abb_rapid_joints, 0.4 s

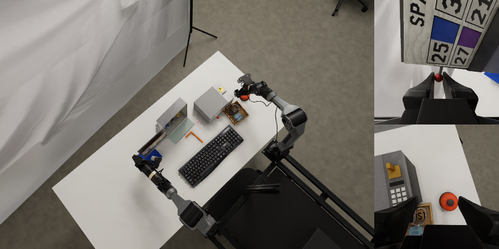R joints -25 103 -68 0 35 1, 407 -409 119, 41 -11 -90, -27 -96 -1, 86. L joints 4 105 -52 1 -38 77, 514 342 205, 98 8 -18, -16 -22 -96, 17. Camera 189 252 1434, 21 -19 -96, -68 -73 -1
T_ROB_R: MoveAbsJ [-25.0,103.1,-67.5,0.3,35.1,0.7], vmax, fine, tool0;
T_ROB_R: g_MoveTo 85.5;
T_ROB_L: MoveAbsJ [4.0,105.1,-52.2,0.8,-38.3,77.3], vmax, fine, tool0;
T_ROB_L: g_MoveTo 16.9;

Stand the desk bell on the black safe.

T_ROB_R: MoveAbsJ [-28.1,102.1,-61.2,-0.8,29.8,1.4], vmax, fine, tool0;
T_ROB_R: g_MoveTo 86.0;
T_ROB_L: g_MoveTo 13.5;
